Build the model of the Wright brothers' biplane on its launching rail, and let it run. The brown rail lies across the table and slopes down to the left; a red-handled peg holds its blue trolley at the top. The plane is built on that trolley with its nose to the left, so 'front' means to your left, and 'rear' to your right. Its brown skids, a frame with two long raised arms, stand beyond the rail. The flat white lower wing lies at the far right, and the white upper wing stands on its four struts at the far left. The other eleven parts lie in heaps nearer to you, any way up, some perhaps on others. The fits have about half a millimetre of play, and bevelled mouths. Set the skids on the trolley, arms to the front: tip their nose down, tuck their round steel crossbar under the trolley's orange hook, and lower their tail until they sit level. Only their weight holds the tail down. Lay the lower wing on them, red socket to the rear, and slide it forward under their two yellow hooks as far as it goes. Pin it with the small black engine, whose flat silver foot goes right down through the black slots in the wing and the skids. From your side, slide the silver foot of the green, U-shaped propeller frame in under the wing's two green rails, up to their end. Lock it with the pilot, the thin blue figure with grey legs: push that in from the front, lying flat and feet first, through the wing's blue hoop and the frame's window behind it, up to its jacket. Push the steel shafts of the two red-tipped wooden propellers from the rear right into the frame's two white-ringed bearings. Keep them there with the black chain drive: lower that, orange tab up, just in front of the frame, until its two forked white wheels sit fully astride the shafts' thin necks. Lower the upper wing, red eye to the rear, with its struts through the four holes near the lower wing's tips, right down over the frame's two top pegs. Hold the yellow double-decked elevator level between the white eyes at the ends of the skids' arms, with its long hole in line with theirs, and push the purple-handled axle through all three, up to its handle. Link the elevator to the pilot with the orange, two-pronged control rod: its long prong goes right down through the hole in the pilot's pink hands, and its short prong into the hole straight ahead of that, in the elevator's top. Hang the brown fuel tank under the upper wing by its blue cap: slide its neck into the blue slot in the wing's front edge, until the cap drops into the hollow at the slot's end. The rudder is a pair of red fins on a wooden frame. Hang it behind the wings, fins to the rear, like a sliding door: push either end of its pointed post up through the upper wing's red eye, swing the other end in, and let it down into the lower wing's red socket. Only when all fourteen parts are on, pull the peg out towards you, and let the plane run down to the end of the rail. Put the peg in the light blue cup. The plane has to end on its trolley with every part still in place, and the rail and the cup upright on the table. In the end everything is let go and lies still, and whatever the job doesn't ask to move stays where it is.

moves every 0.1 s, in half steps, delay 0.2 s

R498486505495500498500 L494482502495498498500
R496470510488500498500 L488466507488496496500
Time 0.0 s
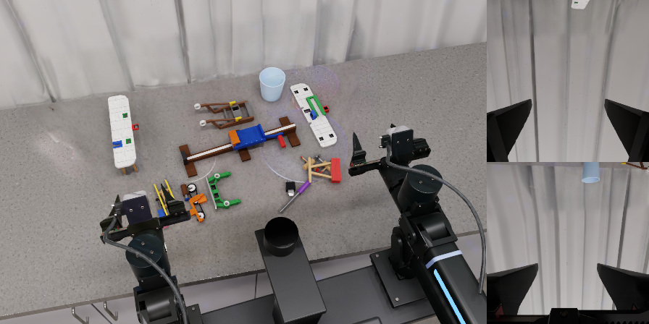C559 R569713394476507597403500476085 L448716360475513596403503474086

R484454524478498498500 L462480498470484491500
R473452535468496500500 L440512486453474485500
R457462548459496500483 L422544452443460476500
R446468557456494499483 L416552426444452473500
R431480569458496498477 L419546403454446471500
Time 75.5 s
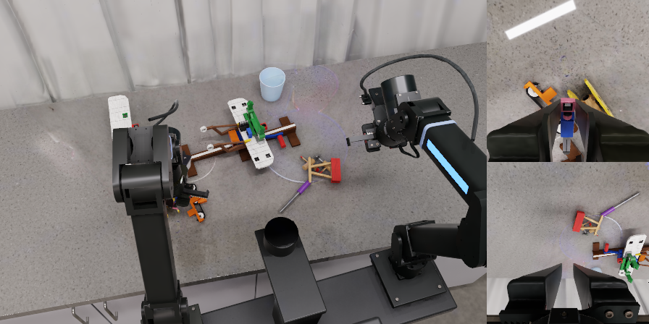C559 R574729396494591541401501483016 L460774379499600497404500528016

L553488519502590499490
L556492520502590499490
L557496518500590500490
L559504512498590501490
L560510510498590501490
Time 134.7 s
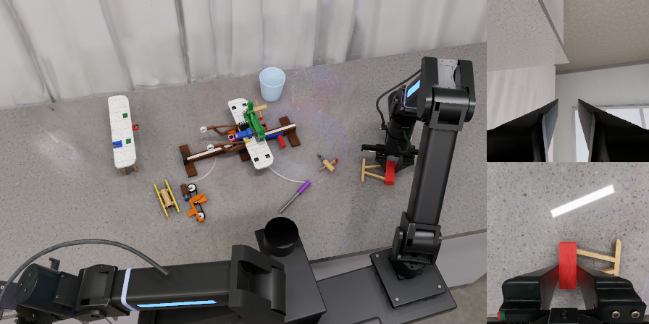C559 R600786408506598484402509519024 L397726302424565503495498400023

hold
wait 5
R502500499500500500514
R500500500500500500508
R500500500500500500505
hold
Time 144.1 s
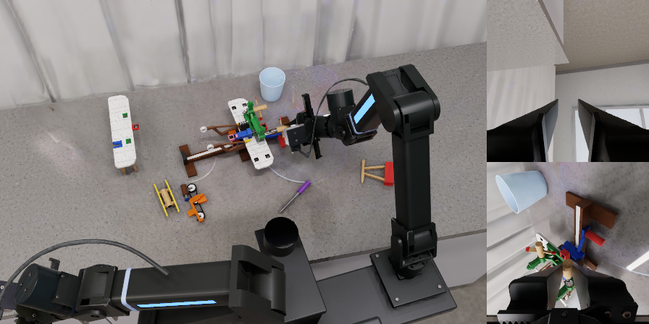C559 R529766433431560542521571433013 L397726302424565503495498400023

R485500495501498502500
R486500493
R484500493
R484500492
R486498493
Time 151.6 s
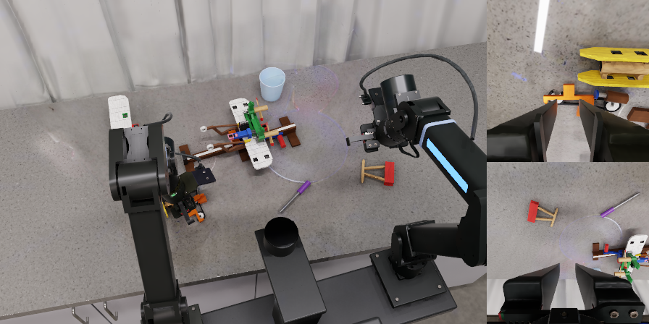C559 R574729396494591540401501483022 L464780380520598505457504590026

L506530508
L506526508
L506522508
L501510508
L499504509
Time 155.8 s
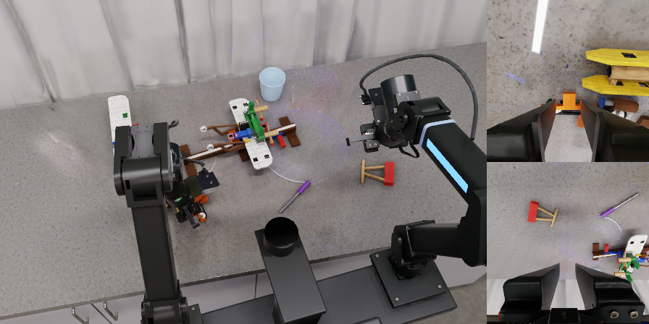C559 R574729396494591540401501483022 L466785380518598507456502590028

L504514498
L503514497
L503518497
L502516495
L502510495
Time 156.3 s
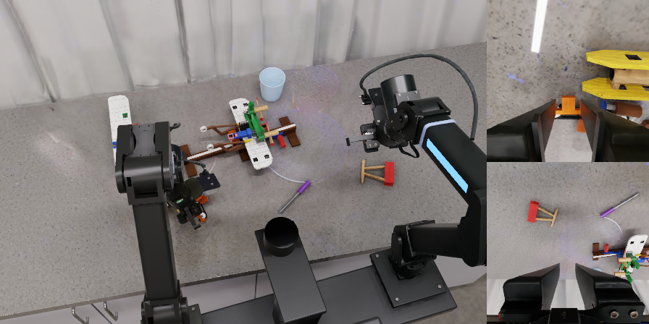C559 R574729396494591540401501483022 L466788381518598507456502590028

L503506497
L502506495
L502506495
L500506496
L500504496
L500500500
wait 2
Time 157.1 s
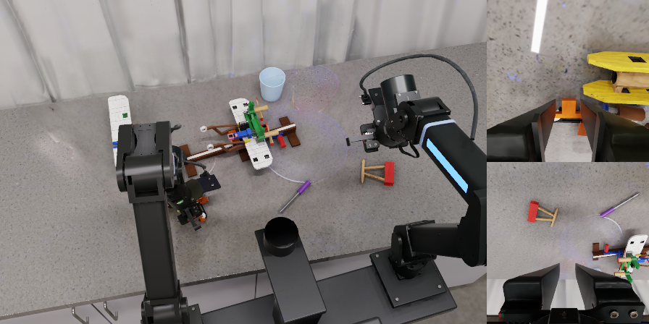C559 R574729396494591540401501483022 L467789381518598507456502590028

hold
hold
L500500500502500499472
L500500500502500499472
L501500497500500500485
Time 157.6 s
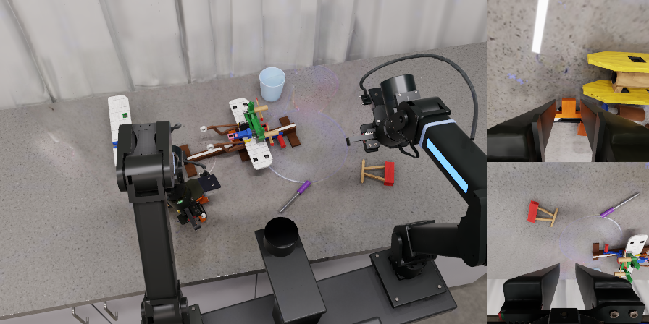C559 R574729396494591540401501483022 L467789381518598507456502590022

L500500496500500500486
L500500496500500500486
L501486497
L501472497
L501454502
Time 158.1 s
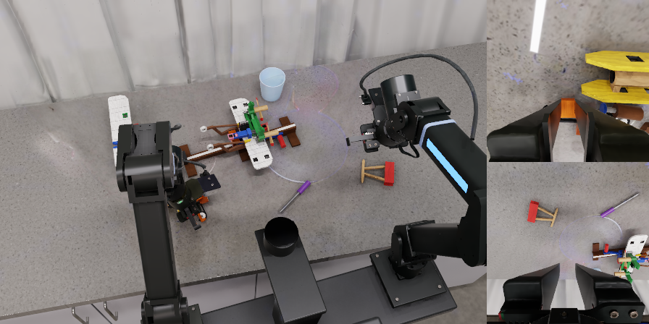C559 R574729396494591540401501483022 L467789381518598507455502590016

L500444506
L500462504
L500482504
L500494506
L499494509
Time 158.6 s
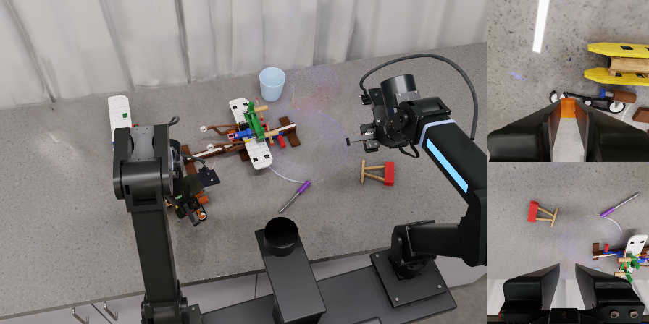C559 R574729396494591540401501483022 L467781380518598506456503590016

L500494511
L499494509
L499494507
L500496506
L500498504
hold
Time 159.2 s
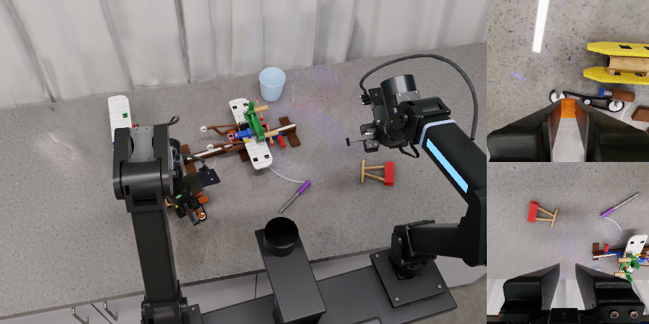C559 R574729396494591540401501483022 L467781380518598506455503590016

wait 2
L525496507498510505490
L547492515497518510490
L584492515495530515490
L601494508491536521490
L607502502492540523490
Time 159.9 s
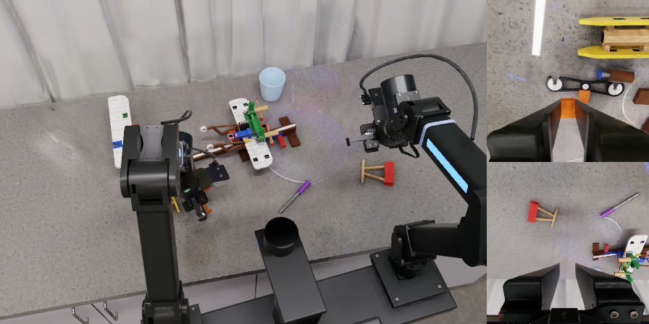C559 R574729396494591540401501483022 L473779384515599506464500593016

L600510496494536522490
L559538491495522515490
L524558490495510509490
L498556494496502506490
L498540501
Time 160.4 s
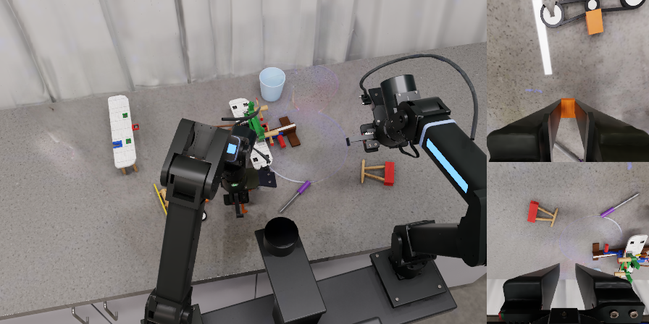C559 R574729396494591540401501483022 L495782385502600501491500600016

L499522503
L499512498
L499506498
L497506497
L496506495
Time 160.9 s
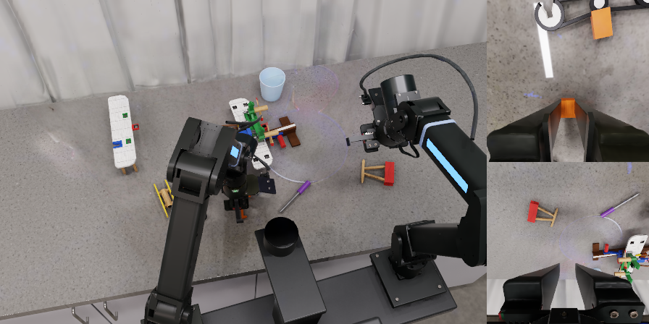C559 R574729396494591540401501483022 L495788385501600500491500600016

L496508495
L498506496
L498504496
hold
hold
R481496495500484504500 L500500500500500500514
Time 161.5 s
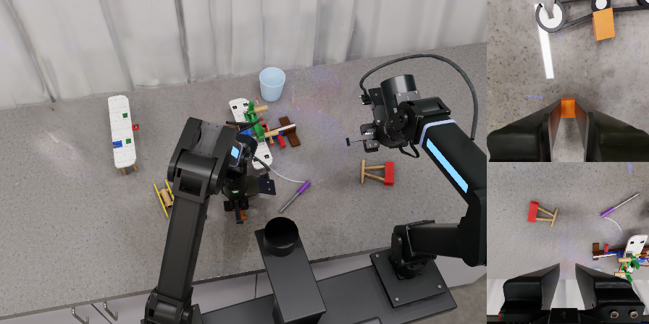C559 R574729396494591540401501483022 L495788385501600500491500600016

R462494492500470506500 L500500500500500500508
R429494490500446511500 L499482498500500500505
R411494493501432513500 L499464498
R390496502504420516500 L492438501502496499500
R381500510508416519500 L484426502502492499500
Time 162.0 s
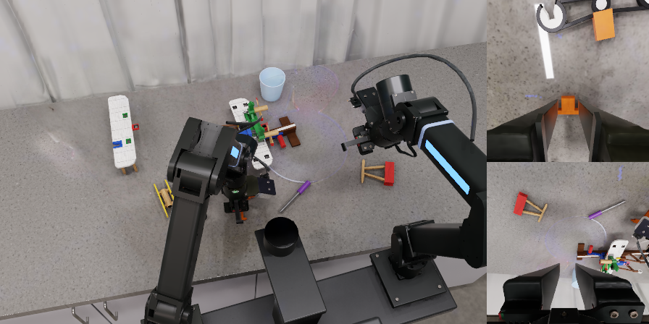C559 R566728395482591538407497462022 L495787385501600500491500600024

R371510516511414521505 L444414501504474498500
R366516521514416523505 L410410498507456497500
R364528521514420524505 L387414492511442495500
R366538522514426524500 L382420486513438495500
R372552516512432525500 L380428476514436497500
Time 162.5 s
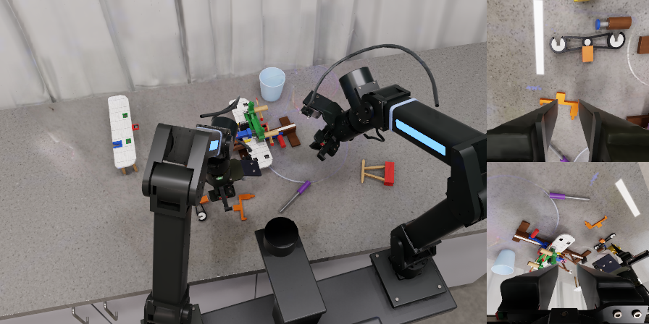C559 R537733397451585519450490414027 L483768385501600505471496596024

R377560512512438525500 L381434469516434496500
R386572501512446523500 L381440458518430497500
R391580497510450524500 L381442452520426496500
R400588487507456523500 L384446444523424497500
R406592482507460521500 L387450436525422498500
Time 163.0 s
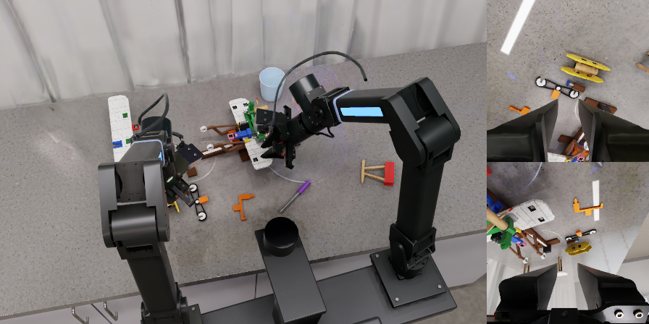C559 R509749401434575496498493400028 L454753377497599517426487566024

R413594473505466517500 L392456427528420499500
R418596469504470516500 L395456422529418501500
R429582469503478512500 L403460417529418503500
R438570471501486508500 L408462412532416504500
R450550477499492507500 L417464409533416508500
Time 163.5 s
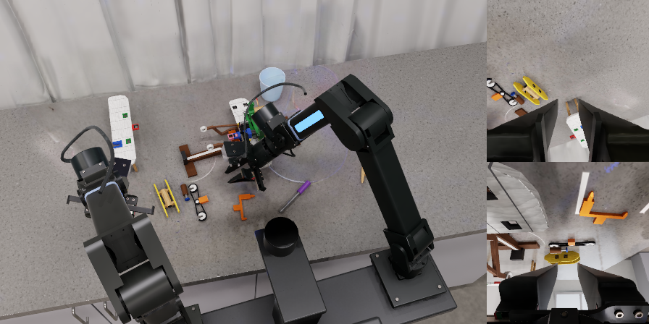C559 R489773396429567481525499403028 L427742358481594528402479503024

R457540481497496503500 L423464406534418510500
R478522488 L429466401533420512500
R493510492 L435466399535420516500
R501506497 L442464396536420520500
R503506497 L448462394535420522500
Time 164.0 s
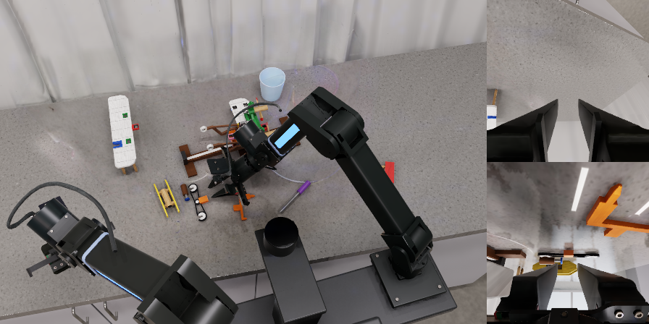C559 R479782392427565478530502405028 L409736334455585527425481436024

R503506497 L457460396531426524500
R503508497 L463460400530432525500
R502506495 L472462416525444524500
R502502495 L479464433520454522500
R500500496 L486474465511476515500
